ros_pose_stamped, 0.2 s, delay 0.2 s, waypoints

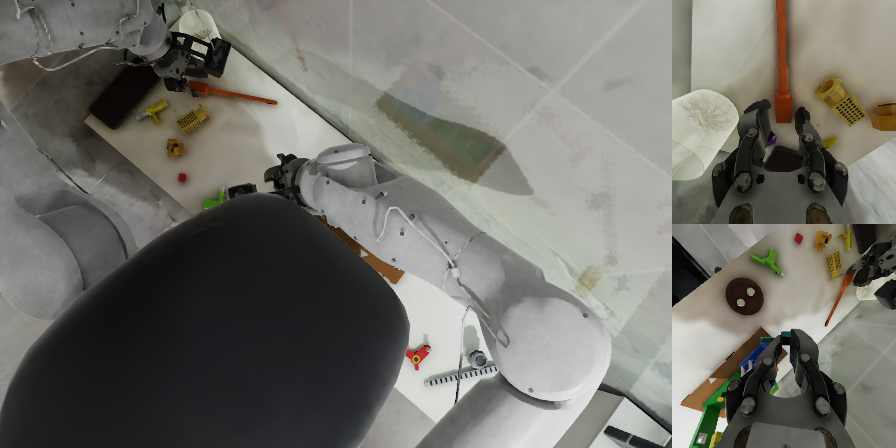R 264 191 159, -15 54 -83, 56 74 38, 10. L 326 512 25, 10 -20 -97, -87 -49 1, 31. Camera 156 -38 994, 14 12 -98, 65 -76 0
right_pose: {position: {x: 0.2639, y: 0.1911, z: 0.1595}, orientation: {x: -0.261, y: -0.919, z: -0.253, w: 0.152}}
right_gripper: {position: 0.0098}
left_pose: {position: {x: 0.3258, y: 0.5121, z: 0.0247}, orientation: {x: 0.858, y: -0.502, z: 0.094, w: 0.061}}
left_gripper: {position: 0.0310}

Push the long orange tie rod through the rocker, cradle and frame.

right_pose: {position: {x: 0.2632, y: 0.1913, z: 0.1595}, orientation: {x: -0.256, y: -0.922, z: -0.250, w: 0.150}}
right_gripper: {position: 0.0000}
left_pose: {position: {x: 0.3256, y: 0.5111, z: 0.0162}, orientation: {x: 0.858, y: -0.502, z: 0.093, w: 0.061}}
left_gripper: {position: 0.0000}
